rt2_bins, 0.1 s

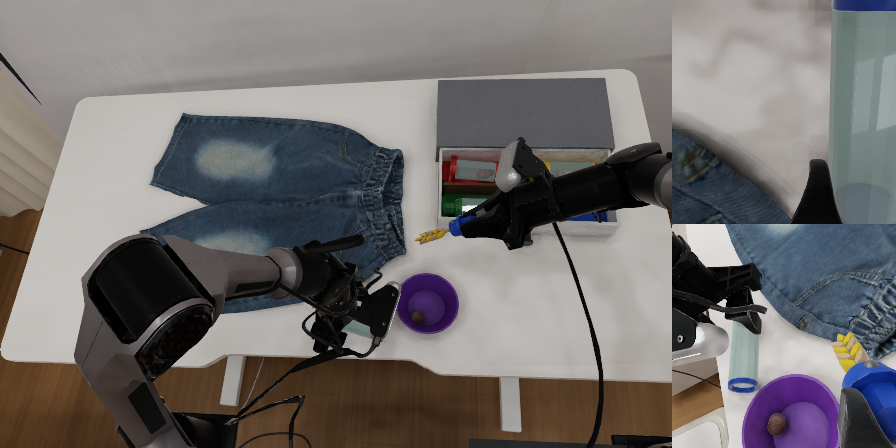R 318 -87 162, -3 83 -56, 86 -26 -43, 21. L 200 117 39, -2 2 -100, -96 28 2, 54. Camera 1 1 856, 41 15 -90, 5 -99 -14

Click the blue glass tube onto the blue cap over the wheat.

0 128 128 128 128 128 128 255 128 128 126 128 128 128 115
